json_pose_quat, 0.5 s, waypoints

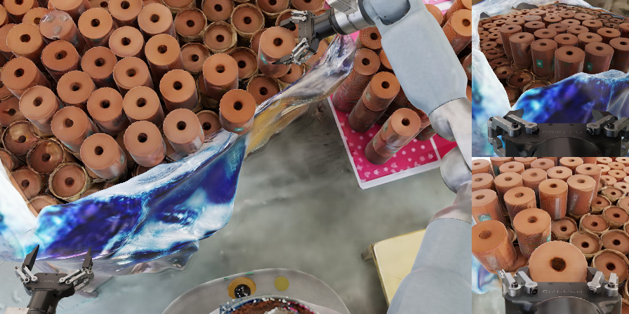R 640 -200 538, 16 69 -70, 97 -25 -2, 79. L 295 329 560, 78 -21 -59, -27 -96 -1, 104. Camera 116 13 1631, 25 -6 -97, -23 -97 0
{"right": {"position": [0.640, -0.200, 0.538], "rotation": [0.242, -0.731, -0.564, -0.298], "gripper": 0.079}, "left": {"position": [0.295, 0.329, 0.560], "rotation": [0.054, 0.884, -0.123, 0.449], "gripper": 0.104}}

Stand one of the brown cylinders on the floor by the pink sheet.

{"right": {"position": [0.641, -0.195, 0.578], "rotation": [0.241, -0.726, -0.566, -0.308], "gripper": 0.038}}
